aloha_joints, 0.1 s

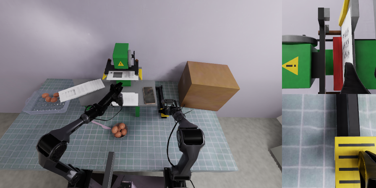R joints 0 100 -59 8 20 -7, 422 -289 71, 50 1 -86, 1 -100 0, 0. L joints -31 95 -71 3 -21 92, 474 53 303, 87 -49 0, 0 1 -100, 32. Camera -69 -65 893, 63 -2 -78, 0 -100 3
[-0.533, 1.662, -1.231, 0.058, -0.368, 1.604, 0.32, 0.003, 1.750, -1.032, 0.139, 0.355, -0.120, 0.00]

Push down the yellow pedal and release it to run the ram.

[-0.533, 1.662, -1.231, 0.057, -0.368, 1.604, 0.33, 0.003, 1.718, -1.077, 0.112, 0.475, -0.091, 0.00]
